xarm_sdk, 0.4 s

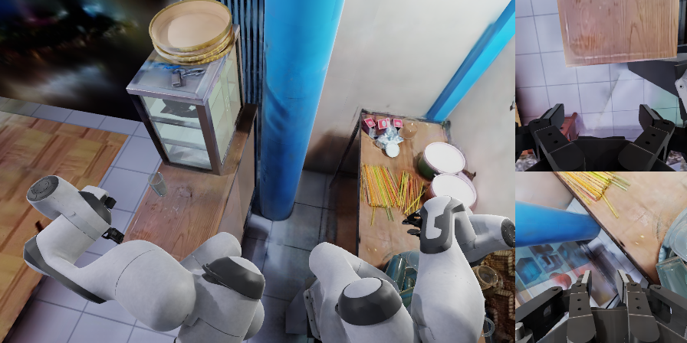R 202 -472 263, 39 24 -89, -71 -53 -45, 30. L 91 538 335, 2 2 -100, -26 -97 -2, 85. Camera -199 47 1207, 54 3 -84, 5 -100 0
right.set_servo_cartesian([202.3, -472.3, 263.2, -153.0, -2.2, -54.4])
right.set_gripper_position(297)
left.set_servo_cartesian([90.7, 538.2, 335.3, -178.7, -0.9, -14.9])
left.set_gripper_position(849)

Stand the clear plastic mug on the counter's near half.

right.set_servo_cartesian([112.8, -552.2, 253.5, -147.4, -1.0, -73.0])
right.set_gripper_position(299)
left.set_servo_cartesian([90.7, 538.3, 335.3, -178.8, -0.9, -14.9])
